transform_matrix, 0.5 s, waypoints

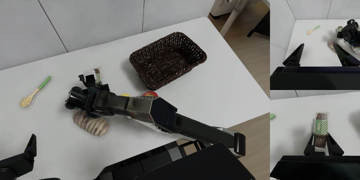R 418 75 36, 83 -9 -54, -9 -100 3, 29. L 209 310 218, 86 -2 -50, -2 -100 0, 91. Camera 41 31 677, 41 -15 -90, -34 -94 0
right matrix: 0.544 -0.094 0.834 0.418 -0.028 -0.995 -0.094 0.075 0.839 0.028 -0.544 0.036; gripper: 0.029
left matrix: 0.502 -0.020 0.865 0.209 -0.011 -1.000 -0.017 0.310 0.865 -0.001 -0.502 0.218; gripper: 0.091

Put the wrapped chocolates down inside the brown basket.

right matrix: 0.482 -0.084 0.872 0.417 -0.044 -0.996 -0.072 0.078 0.875 -0.004 -0.484 0.073; gripper: 0.000
left matrix: 0.501 -0.021 0.865 0.209 -0.012 -1.000 -0.018 0.310 0.866 -0.001 -0.501 0.218; gripper: 0.092
